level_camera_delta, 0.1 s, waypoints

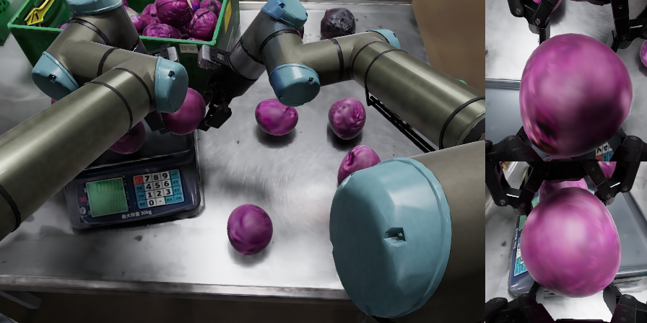R -111 652 566, -58 81 -4, -6 0 100, 70. L -199 642 552, 16 99 4, 23 0 -97, 81. Camera 859, -3 83 56, 100 3 0

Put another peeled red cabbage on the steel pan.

R484491508500503501499 L489492508501503499499
